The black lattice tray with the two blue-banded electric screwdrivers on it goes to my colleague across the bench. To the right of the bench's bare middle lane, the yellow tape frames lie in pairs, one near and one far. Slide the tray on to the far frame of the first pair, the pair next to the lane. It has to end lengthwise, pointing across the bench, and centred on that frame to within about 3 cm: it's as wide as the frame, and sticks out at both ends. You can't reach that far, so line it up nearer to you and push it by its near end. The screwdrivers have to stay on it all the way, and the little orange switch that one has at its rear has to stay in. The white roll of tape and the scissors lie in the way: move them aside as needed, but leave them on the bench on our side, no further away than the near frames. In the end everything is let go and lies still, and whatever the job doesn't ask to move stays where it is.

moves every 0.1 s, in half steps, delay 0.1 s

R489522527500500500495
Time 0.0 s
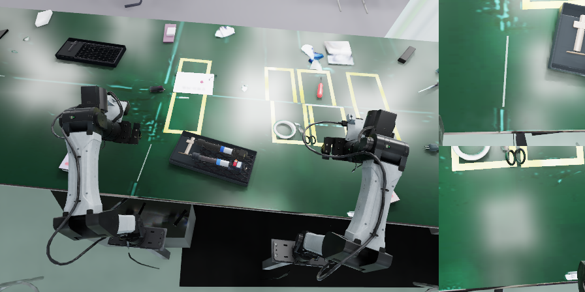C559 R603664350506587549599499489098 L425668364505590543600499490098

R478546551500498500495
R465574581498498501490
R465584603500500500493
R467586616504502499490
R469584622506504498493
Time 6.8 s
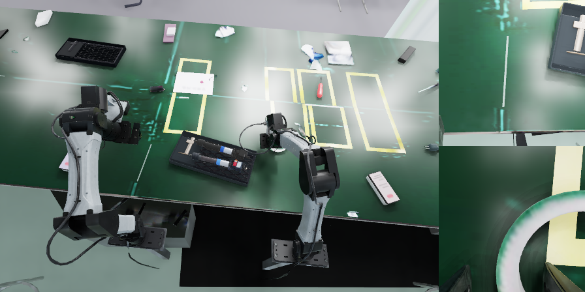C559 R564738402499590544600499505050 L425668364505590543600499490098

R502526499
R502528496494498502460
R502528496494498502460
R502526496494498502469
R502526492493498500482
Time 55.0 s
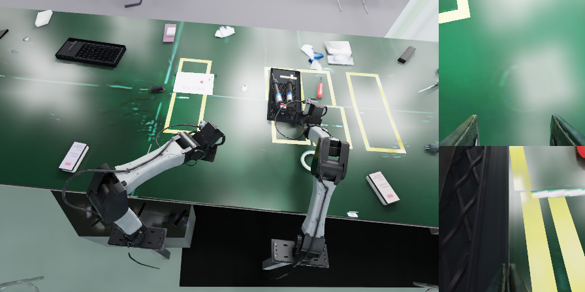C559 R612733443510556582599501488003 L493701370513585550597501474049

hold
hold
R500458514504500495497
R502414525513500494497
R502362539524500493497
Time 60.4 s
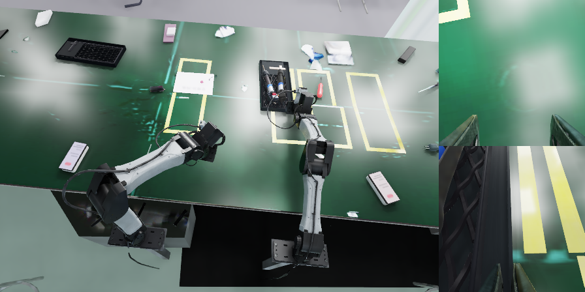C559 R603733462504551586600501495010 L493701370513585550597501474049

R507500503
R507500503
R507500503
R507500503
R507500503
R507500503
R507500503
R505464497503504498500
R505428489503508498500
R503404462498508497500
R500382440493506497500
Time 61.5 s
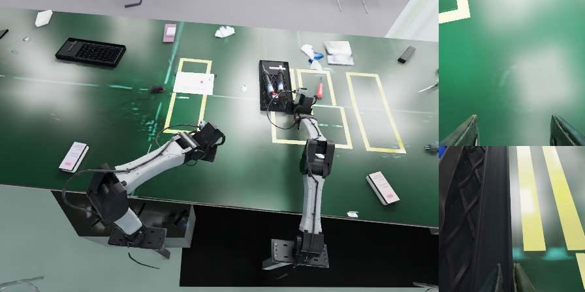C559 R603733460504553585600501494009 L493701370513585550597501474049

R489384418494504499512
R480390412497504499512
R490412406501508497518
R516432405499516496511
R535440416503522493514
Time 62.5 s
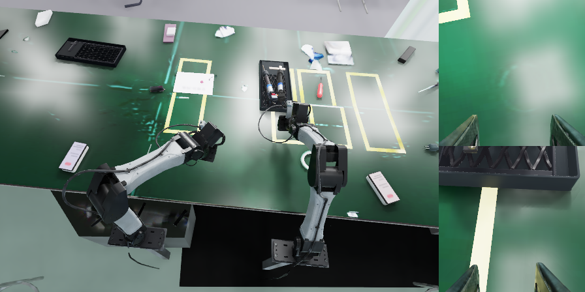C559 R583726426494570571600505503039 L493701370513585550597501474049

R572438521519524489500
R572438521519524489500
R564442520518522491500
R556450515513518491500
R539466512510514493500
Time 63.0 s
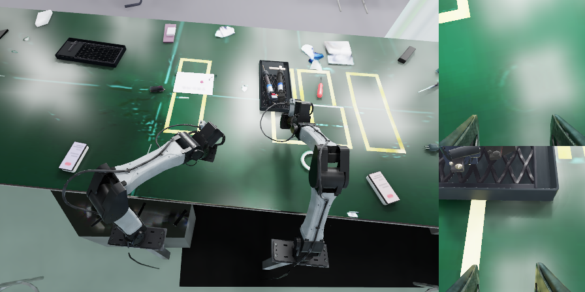C559 R588721427500567574600503498039 L493701370513585550597501474049

R518484509504506495500
R503492508
R498498504
R496504501
R496510498
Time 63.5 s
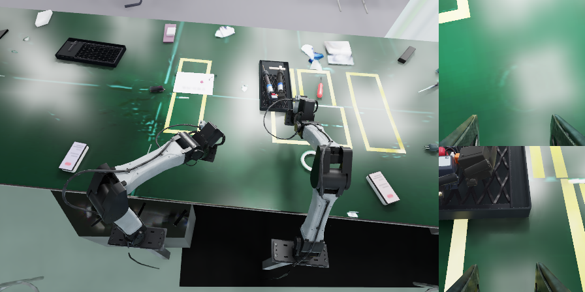C559 R592717429506564577600500493039 L493701370513585550597501474049

R496510498
R496510498
R495510496
R495512496
R496510498
R496510498
R497508499
R497508499
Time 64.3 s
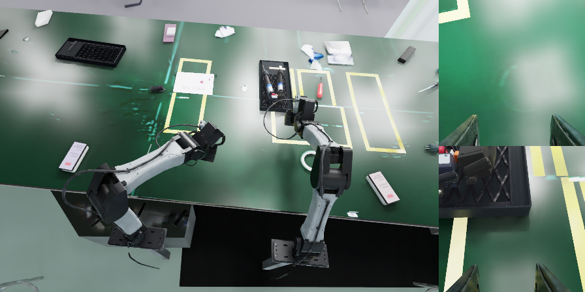C559 R592717428505564576600500493039 L493701370513585550597501474049

R498506501
R509514528503500501495
R518520555504500499495
R526532586507500500491
R536544596504500499493
R544548598504500499490
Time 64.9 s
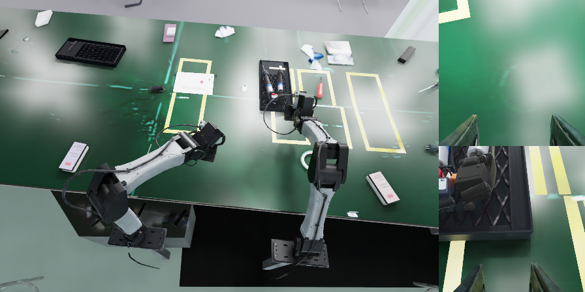C559 R594718439506561579600500493031 L493701370513586550597501474049

R543546596504500499493
R537542584503500501492
R530542574501498502495
R518540538
R509538511494498502500
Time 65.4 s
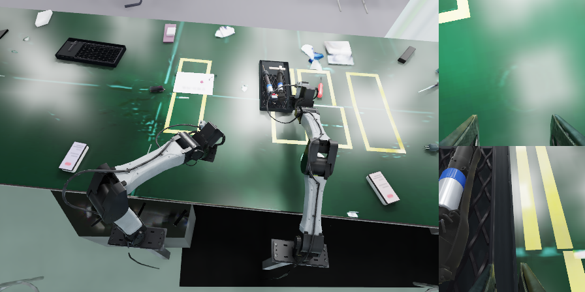C559 R601722459506554584600500492018 L493701370513586550597501474050

R506536491489500502500
R503528493493500500500
R504526495
R503522498
R503522498
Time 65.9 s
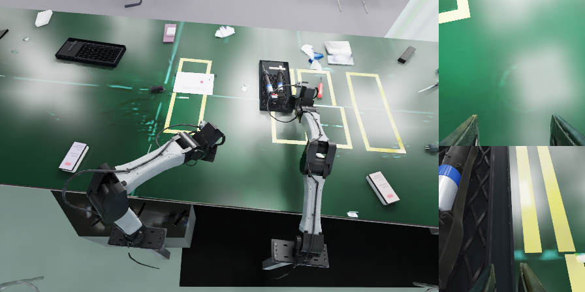C559 R601724460506556582600500493018 L493701370513586550597501474050

R503520498
R503514498
R504506499
hold
hold
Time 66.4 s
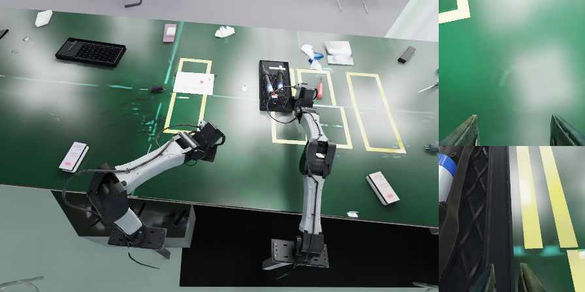C559 R602726459506558582600500493018 L493701370513586550597501474050

hold
hold
hold
R499506506
R501514512503498501500
R501520512
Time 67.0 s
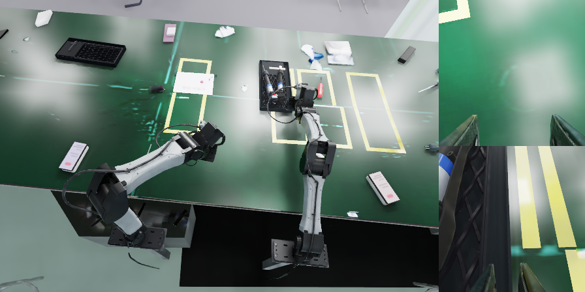C559 R602727460506558582600500493018 L493701370513586550597501474050

R501522509
R503516508
R504506509
R503504508506500498500
R503506508
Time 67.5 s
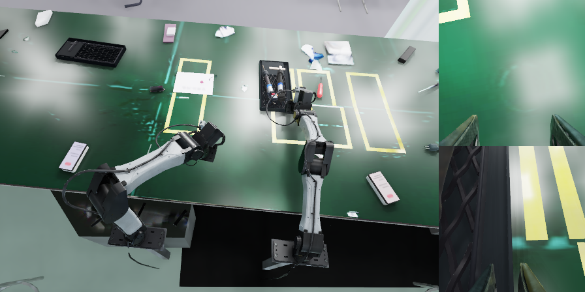C559 R602734460505560580600500493018 L493701370513586550597501474050

R502504506
R501508504
R501510502
R500510500
R502510499500500500491
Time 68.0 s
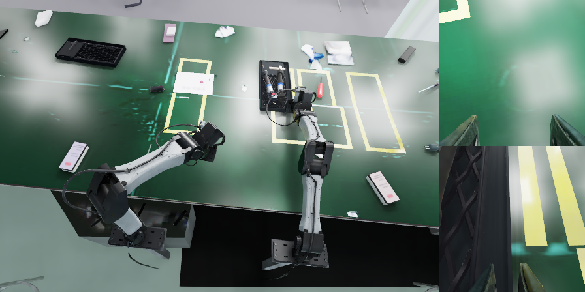C559 R602733461505558582600500494018 L493701370513586550597501474050

R503508501500500500491
R503506501500500500495
R502506499
hold
hold
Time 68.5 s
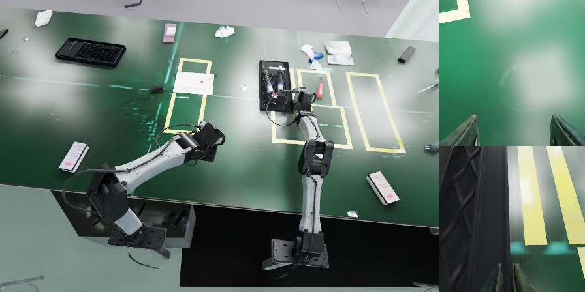C559 R603734461505557582600500494009 L493701370513586550597501474050

hold
hold
R500500500498500501491
R500500500498500501491
R502456511504500499500
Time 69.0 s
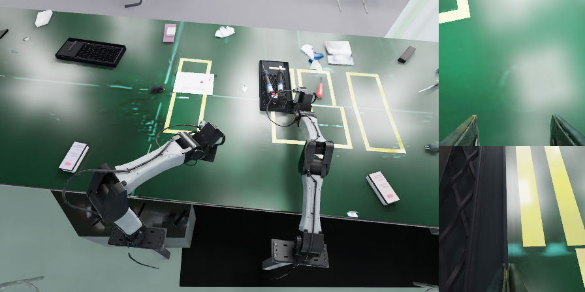C559 R603734461506557582600500493003 L493701370513586550597501474050

R508412519511502498500
R522376519514506496500
R538340520520510494498
R550350507520514494498
R562366492520518494498
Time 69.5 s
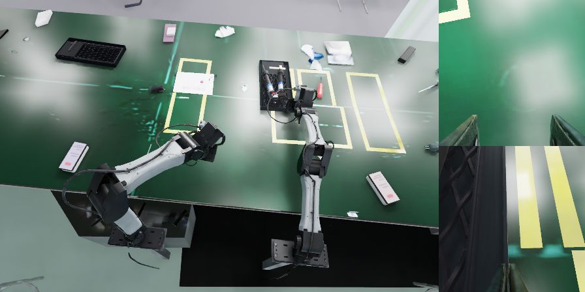C559 R604732461506561579600499494003 L493701370513586550597501474050

R568376479524518496498
R574362470524518493498
R579362467524518493498
R579364471526516492498
R580366473528516491498
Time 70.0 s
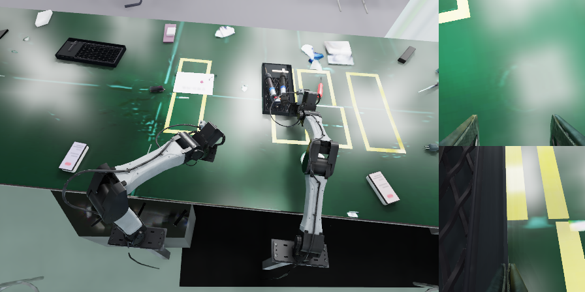C559 R606734454506564577600500492003 L493701370513586550597501474050

R580366473529514490498
R573380483528514491498
R565392493525514491498
R550420500522512493498
R541446497517512493498
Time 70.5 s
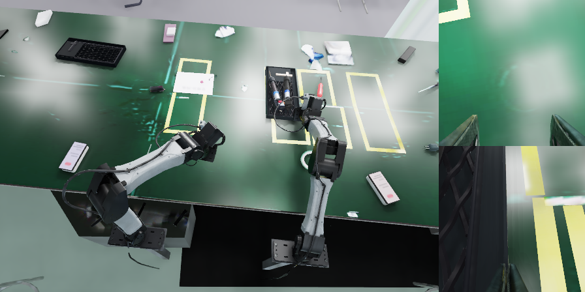C559 R610734448506563577600500492003 L493701370513586550597501474050

R530468494514508496497
R517492493511504498497
R507496496507500500497
R496502501506496501497
R496502501503498501514
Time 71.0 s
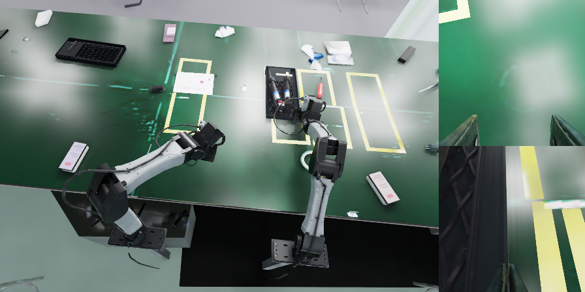C559 R610734448506558581600500492003 L493701370513586550597501474050

R497502499503498501510
R497502499503498501508
hold
hold
hold
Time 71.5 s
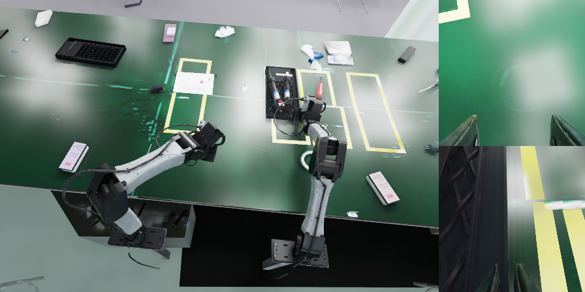C559 R610734448506557582600501492013 L493701370513586550597501474050

hold
hold
hold
hold
R499500498497500499487
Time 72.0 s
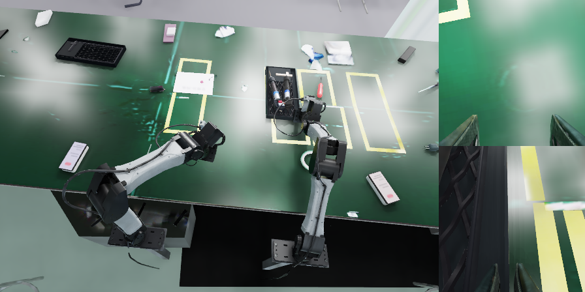C559 R610734448506557582600501493013 L493701370513586550597501474050

R500500500497500499487
R502456511503500498500
R503412522511500498500
R509360535521502496500
R515308548533504492498
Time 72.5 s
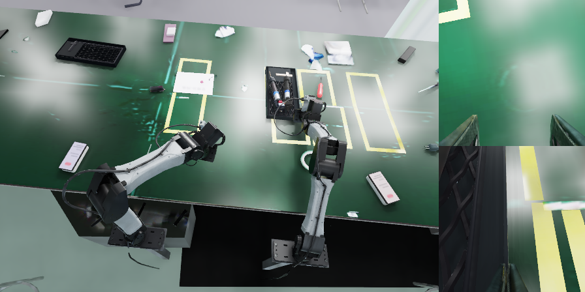C559 R610734448506558581600500492003 L493701370513586550597501474050

R521294560543506493498
R528288570552510492498
R521300582554510495498
R516306593558510497498
R508308598559508499498
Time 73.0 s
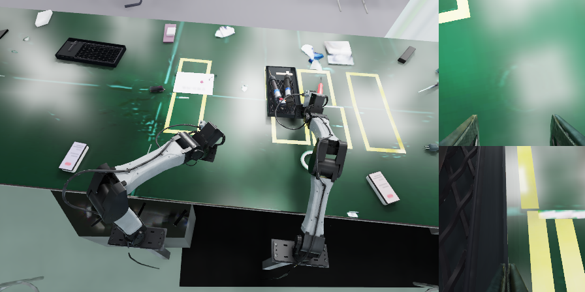C559 R611730450507563578600498493003 L493701370513586550597501474050

R501304598560508500497
R507298594560514500498
R510294590562516499498
R509294585567516499497
R510296580572516500497
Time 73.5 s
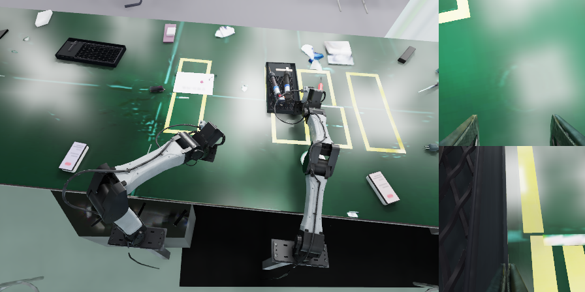C559 R612732458508563577600497493003 L493701370513586550597501474050

R512296576578514498497
R515294579583514498498
R514310582584514496498
R515324584584514496498
R511366570570512497497
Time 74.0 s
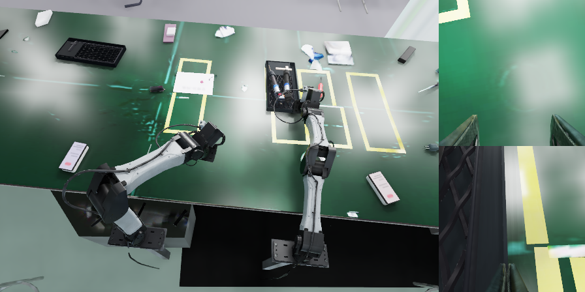C559 R612734461508561579600499491003 L493701370513586550597501474050

R506412556555510497497
R501440538542508498497
R500500500500500500497
R500500500
hold
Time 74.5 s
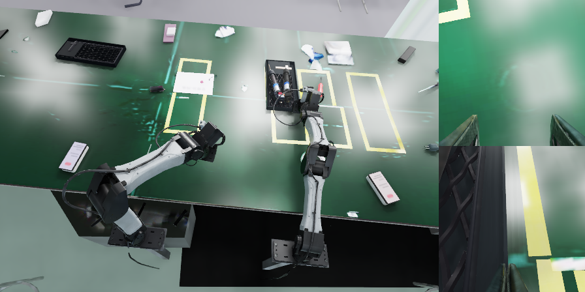C559 R612734462507556583600500492003 L493701370513586550597501474050

hold
hold
hold
R500500500500500500498
hold
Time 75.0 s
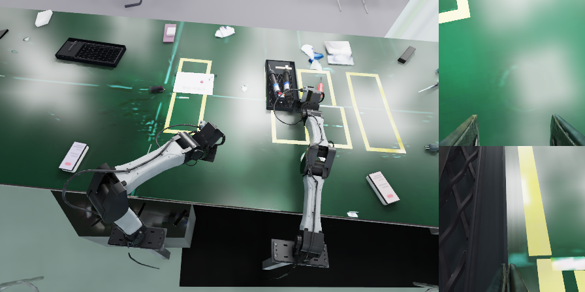C559 R612734462506557582600500492003 L493701370513586550597501474050

hold
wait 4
R500500500502500499514
R500500500502500499512
R500498500502500499509
R494498499
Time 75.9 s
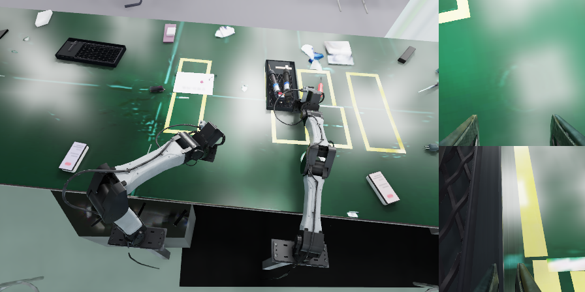C559 R613734463508556583600499491015 L493701370513586550597501474050

R494500499
R494500499
R496462491
R494424484498498504500
R491400458495498503500
R490378442497498502500
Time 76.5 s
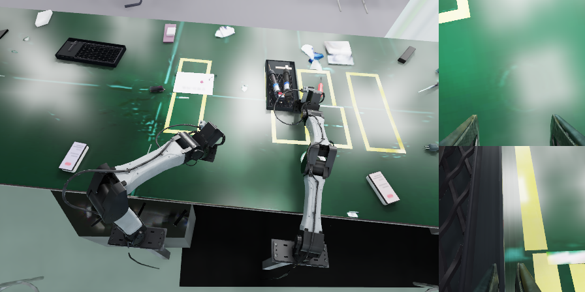C559 R612734460507560580600500491015 L493701370513586550597501474050

R478380423501498502509
R469390422509498499509
R463416419512498499515
R458430427515500497510
R464434442518500498512
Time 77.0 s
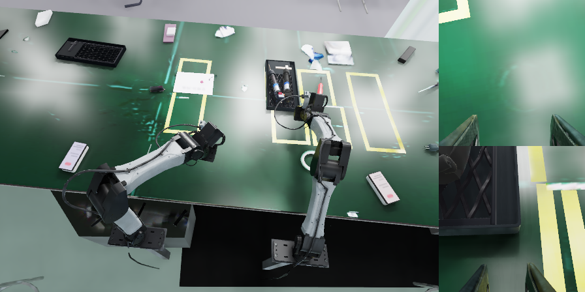C559 R606727438504571571600501493030 L493701370513586550597501474050

R472428454521502498507
R489422488525504498500
R504422514527506497500
R511428531527506497500
R512438528522506497500
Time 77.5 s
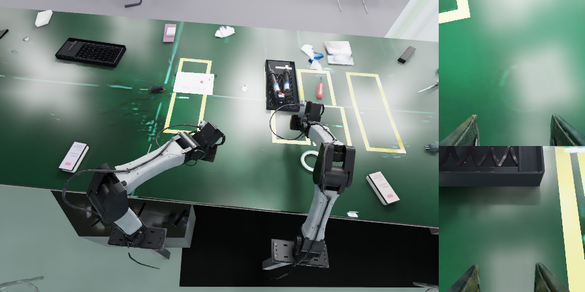C559 R600726426503571570600501496039 L493701370513586550597501474050

R511442527521506498500
R509442525519506499500
R509446521519506499500
R507452517514504500500
R504466514512502499500
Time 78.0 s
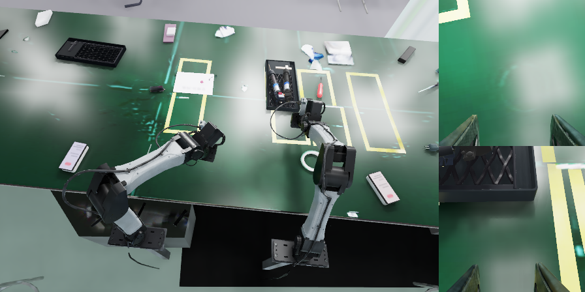C559 R600721429505567574600500494039 L493701370513586550597501474050

R503486508
R502498503
hold
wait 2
R501504502
R501504502
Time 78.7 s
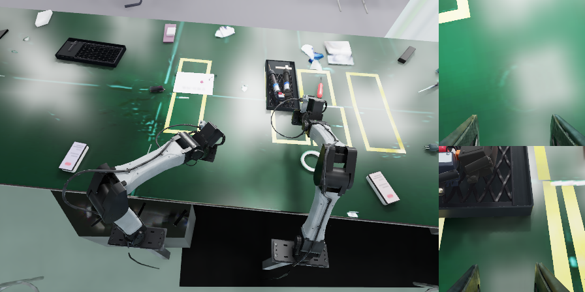C559 R601718430505564577600500493039 L493701370513586550597501474050

R500506500
R499508498
R501510497
R501510497
R499510498
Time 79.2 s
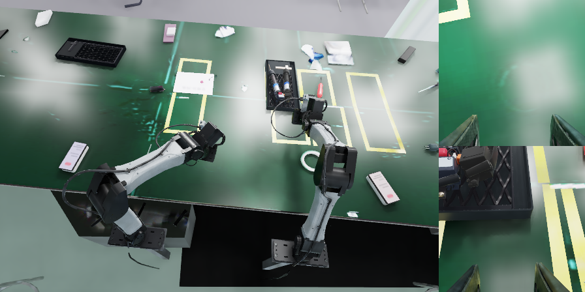C559 R601717430505563577600500493039 L493701370513586550597501474050

R498510497
R499510498
R501510497
R499510498
R499510498
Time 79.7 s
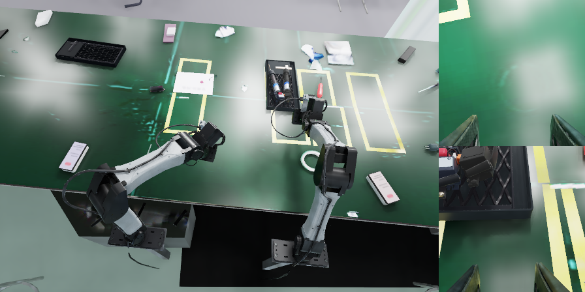C559 R601717430505563577600500493039 L493701370513586550597501474050

R499510498
R499510498
R499508498
R499508498
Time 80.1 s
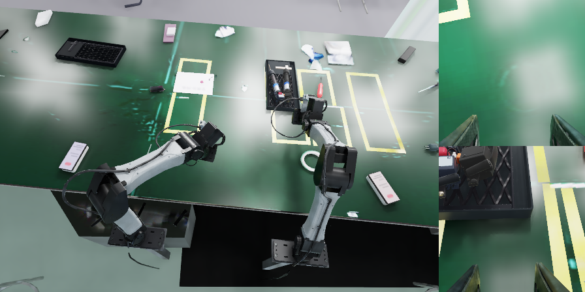C559 R601717430505563577600500493039 L493701370513586550597501474050

done
